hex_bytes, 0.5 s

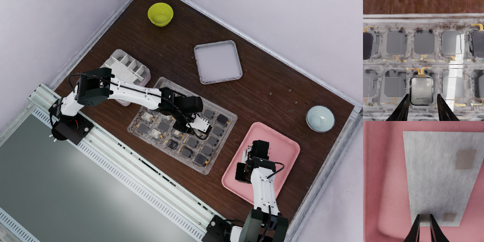R 251 1156 113, 0 100 -1, 98 0 -19, 15. L 51 1151 302, 44 86 -25, -50 0 -87, 40. Camera 1175, 0 96 28, 100 0 0

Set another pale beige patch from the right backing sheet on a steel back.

92376E6177D4A1F730E227F17BB4DD8FA9AD9EF943
